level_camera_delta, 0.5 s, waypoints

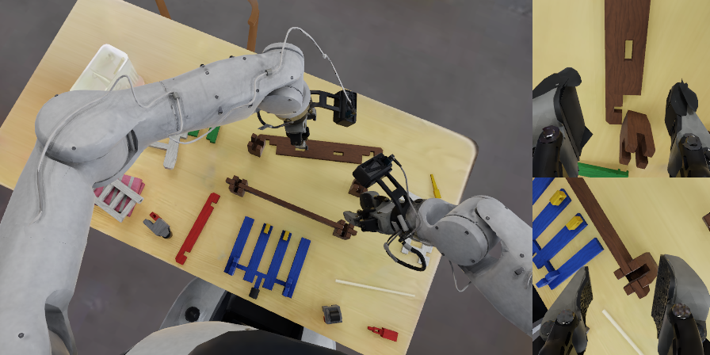R 186 771 117, -53 81 25, 78 36 52, 46. L 85 806 302, 25 97 -2, -7 -1 -100, 57. Camera 920, 0 97 24, 100 0 0

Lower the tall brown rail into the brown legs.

R499501499500500500501 L504560498501506499501
